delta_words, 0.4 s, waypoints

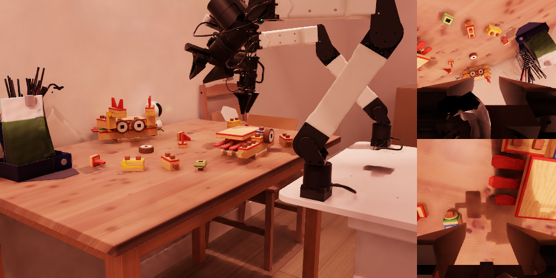R 135 205 1458, -8 100 -2, -39 -5 -92, 53. L -23 62 1019, -55 64 53, -82 -29 -50, 40. Camera 334, 0 21 98, 100 0 0

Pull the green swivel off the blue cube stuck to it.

R left 28 down 65 away 86 tipaway 4 ccw 5 tipleft 4 open 1 L right 0 tipaway 0 open 1
